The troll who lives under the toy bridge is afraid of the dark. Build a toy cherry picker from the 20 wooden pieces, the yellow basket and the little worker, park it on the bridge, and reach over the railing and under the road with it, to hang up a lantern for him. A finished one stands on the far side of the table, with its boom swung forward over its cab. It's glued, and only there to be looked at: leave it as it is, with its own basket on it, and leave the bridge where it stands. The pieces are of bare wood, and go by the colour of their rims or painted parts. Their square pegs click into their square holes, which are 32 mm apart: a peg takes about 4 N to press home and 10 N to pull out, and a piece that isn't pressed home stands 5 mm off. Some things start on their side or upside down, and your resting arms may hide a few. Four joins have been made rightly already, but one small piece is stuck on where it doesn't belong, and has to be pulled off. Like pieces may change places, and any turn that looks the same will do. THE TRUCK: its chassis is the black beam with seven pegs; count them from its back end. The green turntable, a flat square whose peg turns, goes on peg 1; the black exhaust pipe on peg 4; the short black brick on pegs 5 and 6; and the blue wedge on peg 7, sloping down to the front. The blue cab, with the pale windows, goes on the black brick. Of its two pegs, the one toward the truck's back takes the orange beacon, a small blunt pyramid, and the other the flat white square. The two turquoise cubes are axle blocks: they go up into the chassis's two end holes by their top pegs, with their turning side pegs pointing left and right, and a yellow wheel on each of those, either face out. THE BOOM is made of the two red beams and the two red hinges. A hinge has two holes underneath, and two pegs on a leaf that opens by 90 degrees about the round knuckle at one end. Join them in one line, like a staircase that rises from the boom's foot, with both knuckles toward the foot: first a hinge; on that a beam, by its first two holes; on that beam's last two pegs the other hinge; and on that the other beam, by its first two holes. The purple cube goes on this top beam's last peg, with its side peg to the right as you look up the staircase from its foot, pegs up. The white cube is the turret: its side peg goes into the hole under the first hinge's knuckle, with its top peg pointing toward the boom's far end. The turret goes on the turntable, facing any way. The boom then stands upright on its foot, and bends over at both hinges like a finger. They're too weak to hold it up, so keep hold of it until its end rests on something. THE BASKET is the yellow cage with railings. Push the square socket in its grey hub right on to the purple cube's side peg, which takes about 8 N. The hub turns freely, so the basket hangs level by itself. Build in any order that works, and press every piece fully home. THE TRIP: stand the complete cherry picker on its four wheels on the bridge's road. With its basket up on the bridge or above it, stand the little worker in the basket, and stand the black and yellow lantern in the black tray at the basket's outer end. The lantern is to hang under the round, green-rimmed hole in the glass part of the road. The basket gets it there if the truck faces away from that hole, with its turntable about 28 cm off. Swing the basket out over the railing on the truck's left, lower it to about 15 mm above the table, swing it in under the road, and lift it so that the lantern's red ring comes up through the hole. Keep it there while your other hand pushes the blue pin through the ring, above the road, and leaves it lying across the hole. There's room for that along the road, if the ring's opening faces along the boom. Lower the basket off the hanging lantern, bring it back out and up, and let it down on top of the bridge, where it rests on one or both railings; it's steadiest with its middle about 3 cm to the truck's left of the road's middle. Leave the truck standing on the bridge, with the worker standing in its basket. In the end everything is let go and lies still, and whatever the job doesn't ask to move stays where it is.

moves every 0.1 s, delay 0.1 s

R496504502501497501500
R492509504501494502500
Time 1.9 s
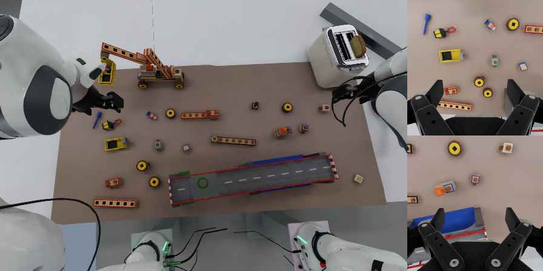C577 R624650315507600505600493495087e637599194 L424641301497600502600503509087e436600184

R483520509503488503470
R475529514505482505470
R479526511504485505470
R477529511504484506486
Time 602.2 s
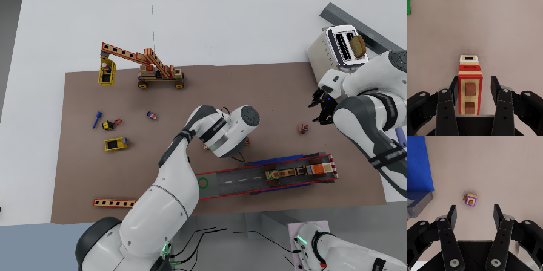C577 R610675313500600501488499599057e636599195 L512715293473596498490499600047e459612205

L498501497
L499501498
hold
hold
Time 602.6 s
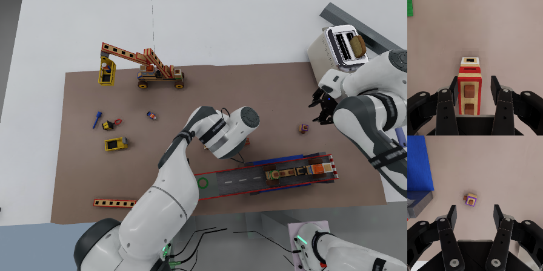C577 R610675313500600501488499599057e636599195 L511715292473596498491499600047e459611205

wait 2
L501495501
L501489501
L500475500
L498462499
L488456493499501496510
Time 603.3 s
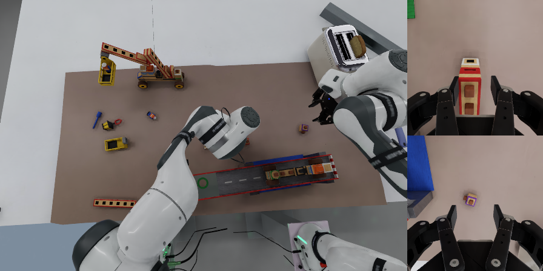C577 R610675313500600501488499599057e636599195 L511712292472596499490499600047e458610203

L479456486499502494510
L470465478498502491509
L464475471497502490500
L461483468498502489500
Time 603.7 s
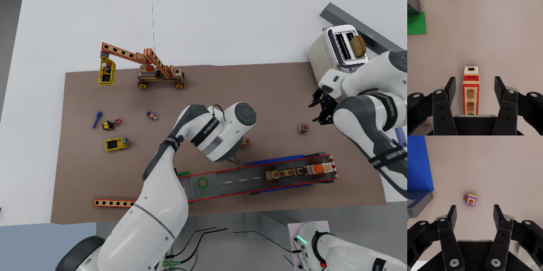C577 R610675313500600501488499599057e636599195 L504699290475597499491498600057e454605195

L473491475499502490500
L474492476500502490500
L475492475500502490500
L472490474500502489500
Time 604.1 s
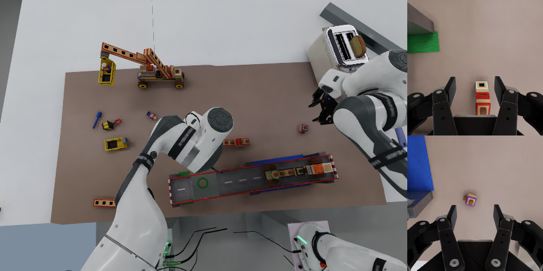C577 R610675313500600501488499599057e636599195 L493695283481598499492500600057e447600183

L478491480500502490500
L476489479500502490500
L475487478501502489500
L472486476501503488500
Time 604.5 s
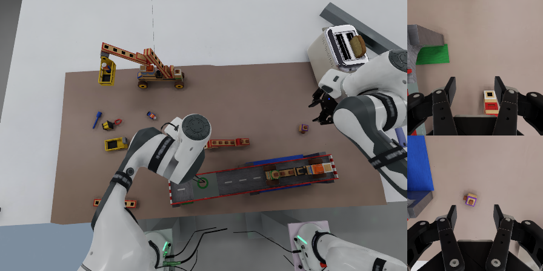C577 R610675313500600501488499599057e636599195 L483692277487599498492501600057e443598172

L479489481501502489500
L477488480502502489500
L476488480502502489500
L472487478502503488500
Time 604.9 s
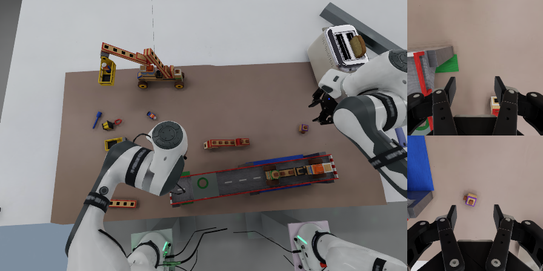C577 R610675313500600501488499599057e636599195 L474689271494600498494502600057e439598161

L479489483502502490500
L477492481502502490500
L476494479502502489500
L472496476501503488500
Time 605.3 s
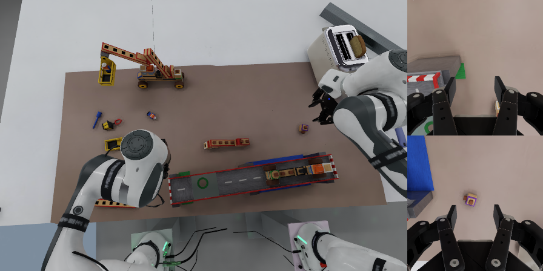C577 R610675313500600501488499599057e636599195 L465687266500600498495502600057e436599152

L479496481501502490500
L478500480502502490500
L478504479502502490500
L474508477501502489500
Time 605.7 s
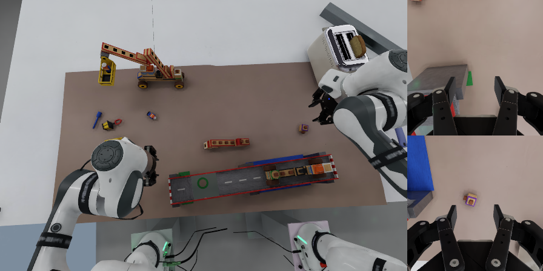C577 R610675313500600501488499599057e636599195 L454688259507600498496502600057e433601143

L480505483502502490500
L480506483502502490500
L479508483503502490500
L474511482503502489500
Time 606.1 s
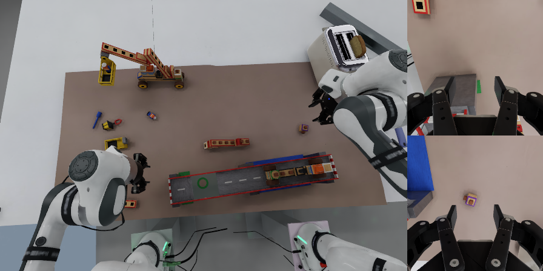C577 R610675313500600501488499599057e636599195 L445692253514599496498504600057e431603137

L480508487504501491500
L479508487504501490500
L477508486504501490500
L472510484504501490500
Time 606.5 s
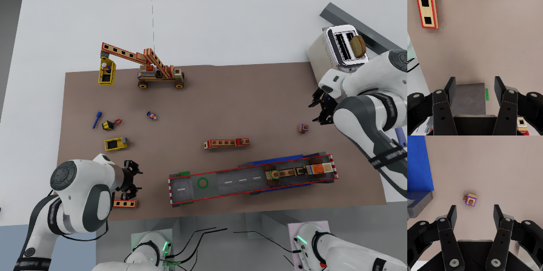C577 R610675313500600501488499599057e636599195 L437696248520598495499505600057e430604133

L478506488504501492500
L476507487505501492500
L473508487505501492500
L467510484504501492500
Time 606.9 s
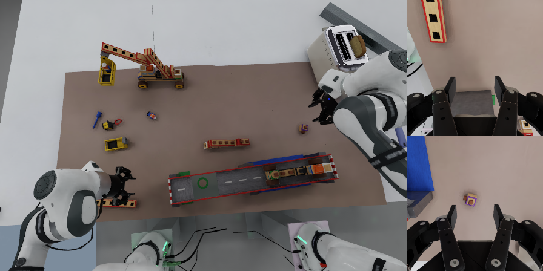C577 R610675313500600501488499599057e636599195 L429701242527596495500505600057e429606130

L472507488504500494500
L470508487504501495500
L467509485503501495500
L461512482503502494500
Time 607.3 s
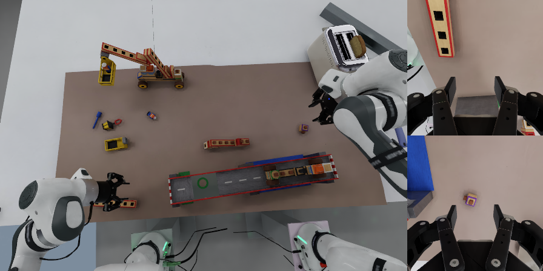C577 R610675313500600501488499599057e636599195 L421706237536593497501503600057e429606129

L467509486502501496500
L465510484501501496500
L462512483500502496500
L459515482499502495500
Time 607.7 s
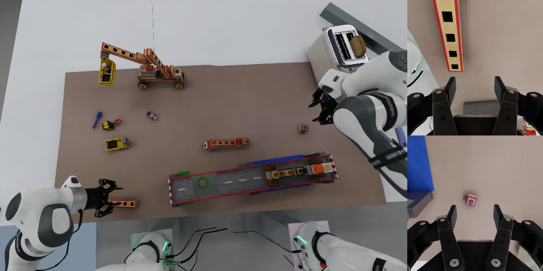C577 R610675313500600501488499599057e636599195 L413709231542591500502499600057e429607127

L462514485499502496500
L463514488498502497500
L465512491497502499500
L467511492497502499500
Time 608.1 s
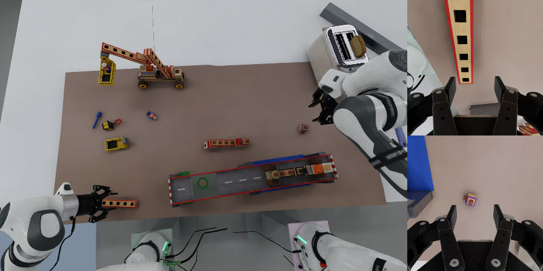C577 R610675313500600501488499599057e636599195 L407714226548588501503497600057e427606129

L468510493497502500500
L470508494497501500500
L472507496497501501500
L475504497
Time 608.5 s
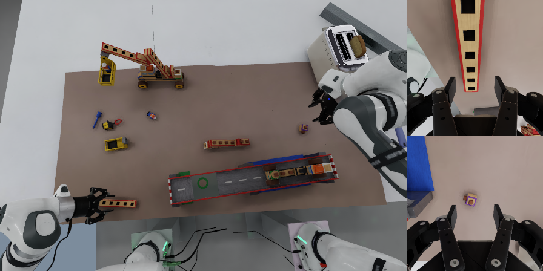C577 R610675313500600501488499599057e636599195 L403717224550586500503498600057e426605133

L477505498
L478506499498501501500
L478507499
L479507500
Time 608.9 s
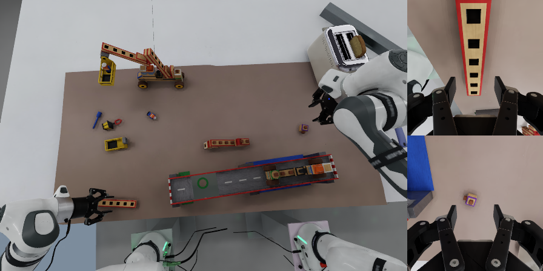C577 R610675313500600501488499599057e636599195 L401719223551586499504499600057e426604135

L480505502
L481503504
L481501505
L482500505
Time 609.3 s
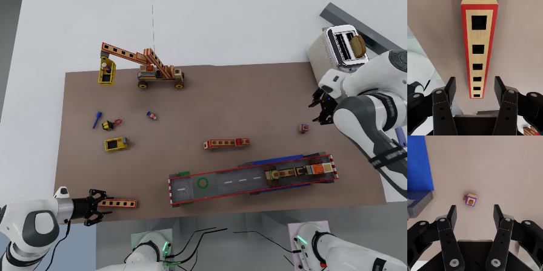C577 R610675313500600501488499599057e636599195 L400720222552586498504499600057e425603137

L484501504
L490502503
L495502502
hold
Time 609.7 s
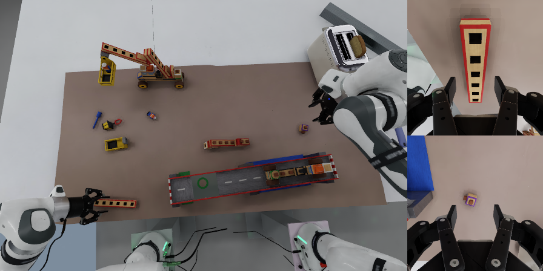C577 R610675313500600501488499599057e636599195 L395720223550587498505500600057e425602140

L503499502
L504498502
L505497503
L505497503
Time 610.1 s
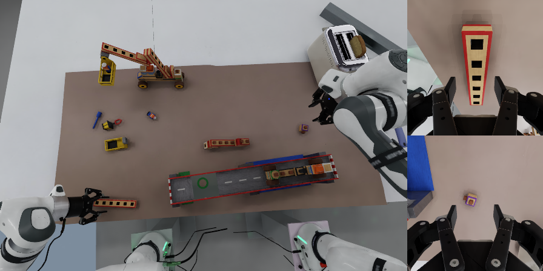C577 R610675313500600501488499599057e636599195 L395721222549587496505501600057e425602142

L504498502
L504498501
L503498501
L503498500
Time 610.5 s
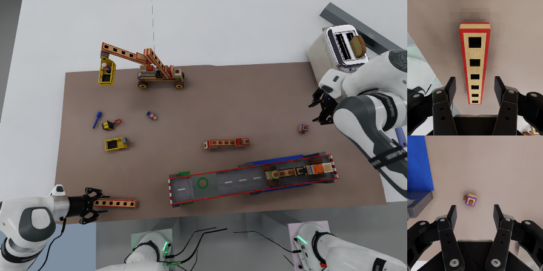C577 R610675313500600501488499599057e636599195 L395721223550587497504501600057e425602142

L502498500
L502498500
L502498500
L502498500
L502498500
L502499500
L502499499
L502500499
hold
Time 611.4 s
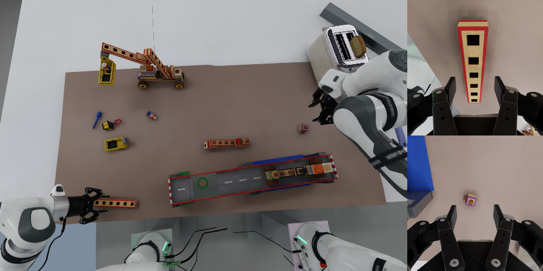C577 R610675313500600501488499599057e636599195 L396720223550587498505500600057e425602141

hold
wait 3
L499505499
L498509499
L498509499
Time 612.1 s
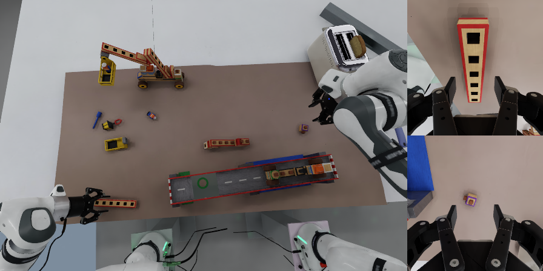C577 R610675313500600501488499599057e636599195 L396720223550586498505500600057e425602141

L497512499
L496513499
L496515499
L495516500
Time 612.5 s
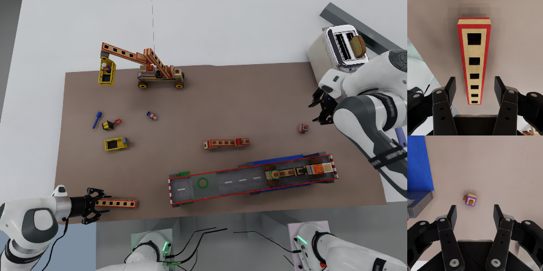C577 R610675313500600501488499599057e636599195 L397722223550587498504499600057e425602140

L495514500
L495514500
L494514501
L494513501
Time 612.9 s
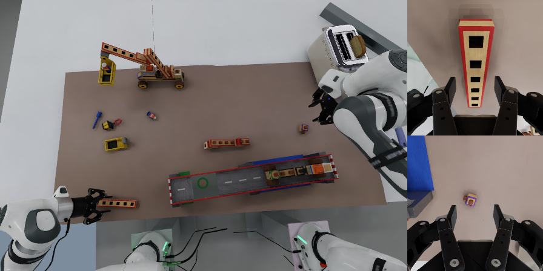C577 R610675313500600501488499599057e636599195 L397724223550587500503499600057e424602140

L493512501
L493511500
L493510500
L493510500
L493510501
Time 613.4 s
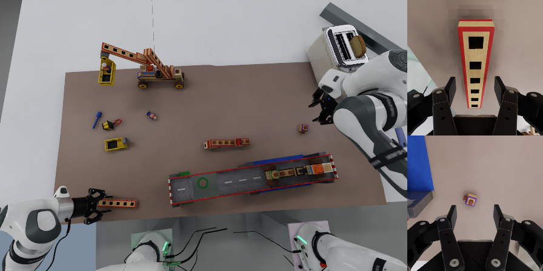C577 R610675313500600501488499599057e636599195 L397724223550586500503498600057e424602141

L494510500
L494508499497501500500
L495505499
L496502500
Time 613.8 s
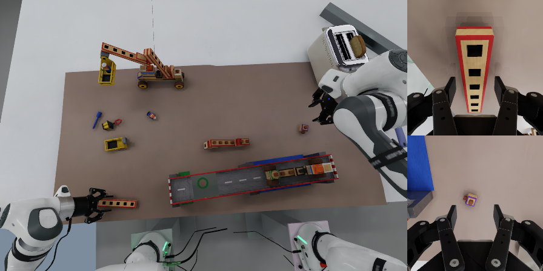C577 R610675313500600501488499599057e636599195 L396727223550586499504499600057e424601144

L498499500
hold
L502497499
L503497499
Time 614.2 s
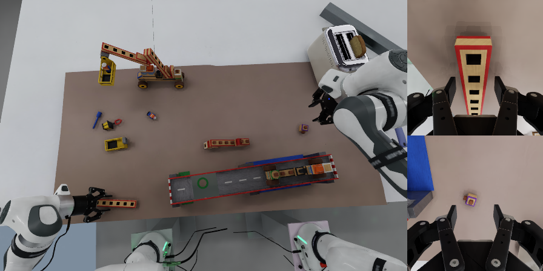C577 R610675313500600501488499599057e636599195 L395727223550587497504501600057e423601147

L503497499
L503497499
L503497499
L502497499
L502498499
L502498500
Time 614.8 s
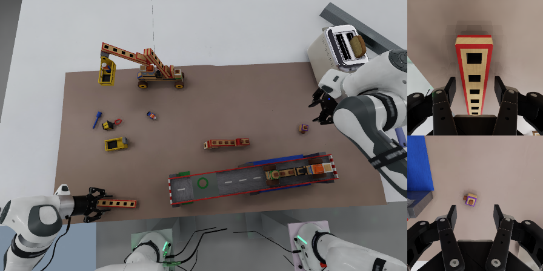C577 R610675313500600501488499599057e636599195 L395727223550587497505501600057e423601147

L501498500
L501498500
L501498500
L501498500
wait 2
L501500499500500500460
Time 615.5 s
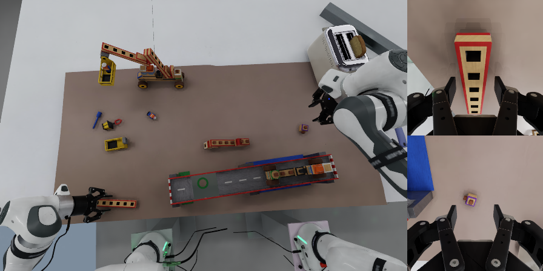C577 R610675313500600501488499599057e636599195 L395727223550586498505500600057e423601146

L501501499500500500460
L501501499500500500460
L501502499500500501461
L501502499500500501468
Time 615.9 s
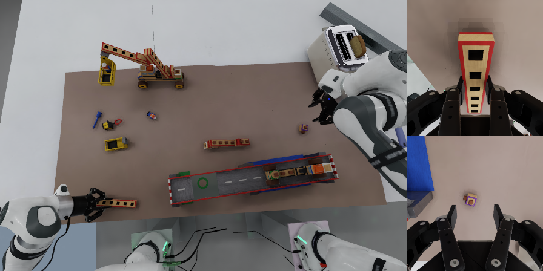C577 R610675313500600501488499599057e636599195 L395726223550586498504500600031e423601146

L501502499500500501468
L500502499500500501468
hold
hold
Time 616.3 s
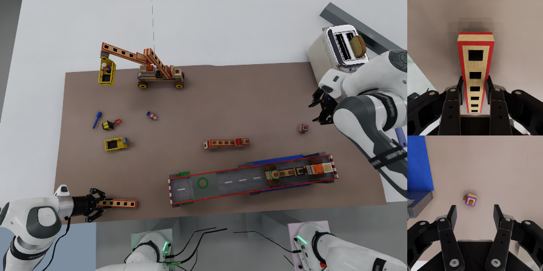C577 R610675313500600501488499599057e636599195 L396726223551586498504500600031e423601145

hold
L499502500
L499502500
L499502500
L499502500
L499502500
L499502500
L499502500
L499502500
L499502500
R493499499498500503500 L499496500
R486499497496499505500 L500490500500501501490
R471497493493498510500 L505479503503503501490
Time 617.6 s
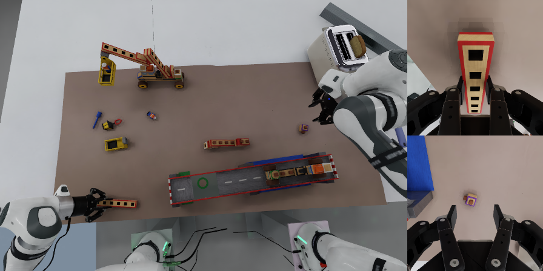C577 R610675313500600501488499599057e636599195 L396726223550586498504499600031e424601145

R457495490489497515500 L510468506505505501490
R458494493489497514500 L511467505505504500490
R454493496489497515500 L518463506508506500490
R450494497487497517500 L524462508510508500490
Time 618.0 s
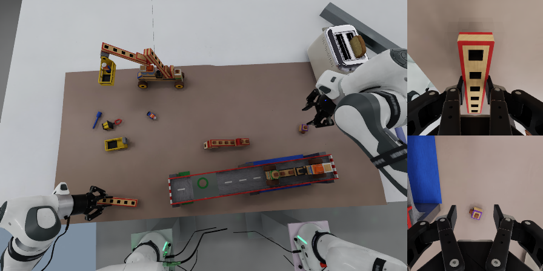C577 R603674309491600495486503599057e636599195 L398722226549587500508495600031e425602141

R450496498487497517500 L526464508511509500490
R448496498486496518500 L530463510512511500490
R446495498486496519500 L531462511513512500490
R447494498487496518500 L531464511513512500490
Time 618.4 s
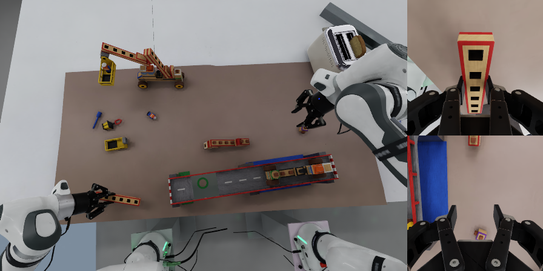C577 R589672306476596485483511598057e636601200 L405711230547588507517483597031e428607129

R446493498486495518500 L533463513514513499490
R445492497486495519500 L536462515515514498490
R447492497486495518500 L537463515514513497490
R447493497486495518500 L539461517515514497490
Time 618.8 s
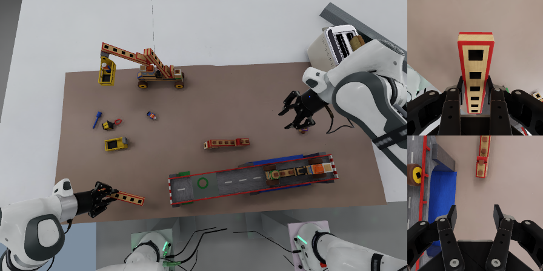C577 R578671303463590476479517596057e636602205 L411704234545589512527473592031e429611120

R446492496486495519500 L541460518516514497490
R448492496487495518500 L539462518515514497490
R448492496486495518500 L539461519516514497490
R447491495486495519500 L540461520516514497490
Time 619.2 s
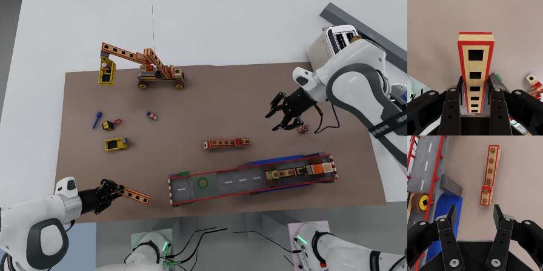C577 R563669300450579464472524593057e636606212 L421694239545587520540461583031e428617113

R449491496486495518500 L538463519515513496490
R448491495486495518500 L539462519515514496490
R447490495486495519500 L540461519516515497490
R450490495486495518500 L538462518515514497490
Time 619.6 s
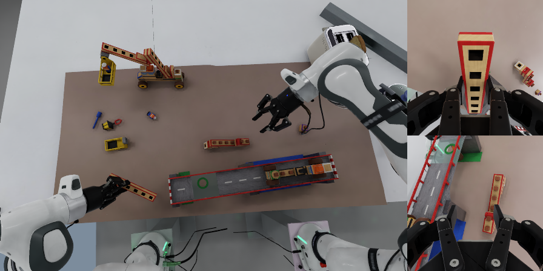C577 R550668298439566455466529589057e636609218 L430685244546584527550450571031e424621109

R449490495486495519500 L540462519516515497490
R448490495486495519500 L542463520517516497490
R455491496488495517500 L537468517514514497490
R462492498489496515500 L541472518515515497490
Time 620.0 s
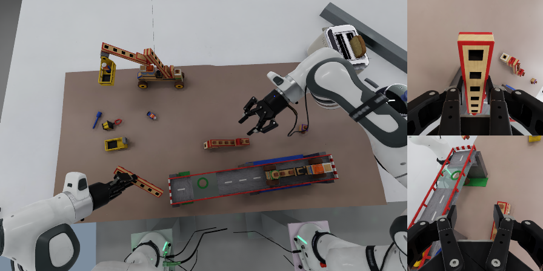C577 R536666294432551447458532585057e635613224 L439676250548581534559441556031e419623108

R467492500490496513500 L544474520517517497490
R476492503492497510500 L537479516513514497490
R483493504494497508500 L540482516514515497490
R488493504496498506500 L543482518516517497490
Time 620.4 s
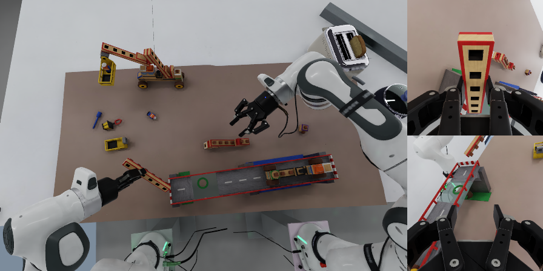C577 R529666293429542443454533582057e634616228 L448671256551576540566435539031e414624110

R490494504496498505500 L536484514513514497490
R491494503496498505500 L540484515513515497490
R491494503496498505500 L542483518515516498490
R492497503497498504500 L535486515512514497490
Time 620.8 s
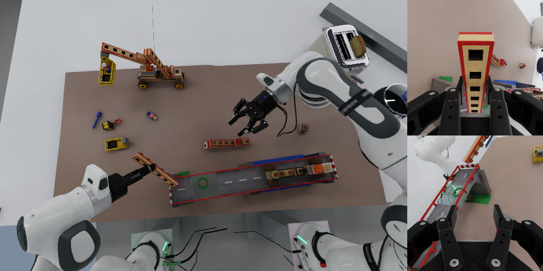C577 R528665293428539442453533582057e634618229 L457668260555571544570432520031e407624113

R495499504498499502500 L538487518512515498490
R497499503 L540487521514517498490e478484536
R499499502 L532489519511514498490
R501498500 L535491523511514499490
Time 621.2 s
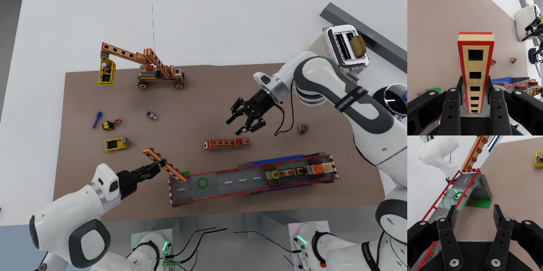C577 R526664294428536440450533580057e633620232 L466663264561563547572430500031e401624117

R502498499 L538492527513515501490
R502499498 L532494525510513500490
R501500498 L537493527511514501490
R501500498 L540490530512515501490
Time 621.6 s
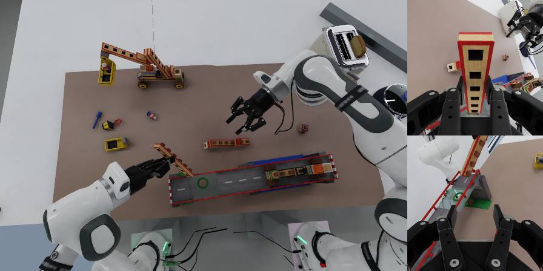C577 R526664295428535440450533580057e633621232 L475661268566557549572433482031e395622125

R501500498 L532490527510513501490
R501500498 L536490530511514501490
R502500498 L539489533513515502490
R502500498 L533491529510512502490
